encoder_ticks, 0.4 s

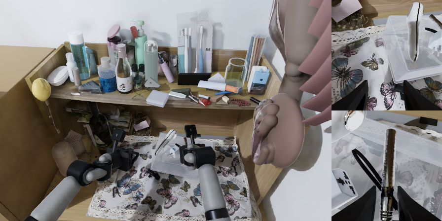R joints -6 -9 -12 -99 -6 66 -1, 597 -50 92, 65 15 -74, 22 -97 1, 25. L joints -4 46 -12 -117 53 37 -2, 536 172 135, 72 -45 -53, -39 -89 21, 40. Camera 29 19 803, 76 4 -65, 7 -100 2
1979,1947,1915,927,1976,2800,2034,25,2003,2570,1917,713,2655,2466,2031,40

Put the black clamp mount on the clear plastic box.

1980,1947,1915,922,1978,2794,2034,25,2003,2570,1917,713,2655,2466,2031,40
